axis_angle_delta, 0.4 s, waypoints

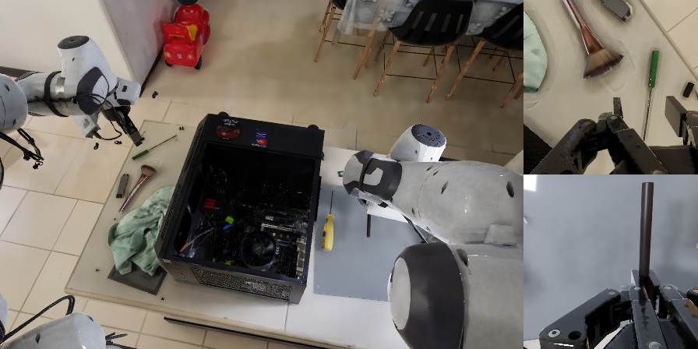R 533 -281 86, 0 8 -100, 0 100 8, 10. L 619 441 124, 0 -8 -100, 63 77 -6, 46. Camera 56 -62 966, 51 10 -85, 19 -98 0

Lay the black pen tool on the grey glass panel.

right position: -0.2 -1.3 -1.7; rotation: -1.00 0.05 0.00 2.5; gripper: 0.0
left position: 0.5 1.8 -1.2; rotation: 0.82 -0.07 -0.58 3.5; gripper: 4.6
